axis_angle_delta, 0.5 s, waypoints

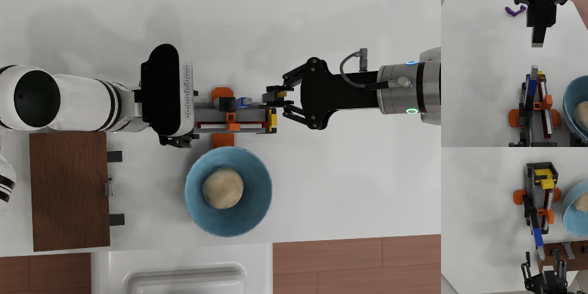R 368 -11 237, -2 71 -70, -100 -2 0, 13. L 348 90 126, 1 -62 -79, -100 -3 1, 58. Camera 303 205 854, 0 -22 -98, 1 -98 22

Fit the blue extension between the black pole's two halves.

right position: -0.1 1.5 -0.7; rotation: -0.32 -0.23 0.92 0.4; gripper: 0.0
left position: -0.5 1.0 -3.2; rotation: 0.99 -0.16 -0.05 4.1; gripper: 5.9
